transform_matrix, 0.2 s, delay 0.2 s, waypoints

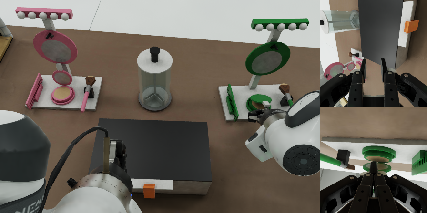R 547 -286 58, 78 -11 -62, 4 99 -13, 1. L 255 93 233, 67 3 -74, -74 -4 -67, 29. Camera 36 4 733, 59 4 -81, 9 -100 1
right matrix: -0.625 0.044 0.780 0.547 -0.073 0.991 -0.114 -0.286 -0.777 -0.128 -0.616 0.058; gripper: 0.001
left matrix: 0.050 -0.742 0.669 0.255 -0.999 -0.037 0.034 0.093 0.000 -0.670 -0.743 0.233; gripper: 0.029

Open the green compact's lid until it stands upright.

right matrix: -0.639 0.040 0.768 0.589 -0.079 0.990 -0.117 -0.283 -0.765 -0.136 -0.629 0.098; gripper: 0.000
left matrix: 0.052 -0.739 0.671 0.255 -0.999 -0.037 0.036 0.093 -0.001 -0.672 -0.740 0.233; gripper: 0.028
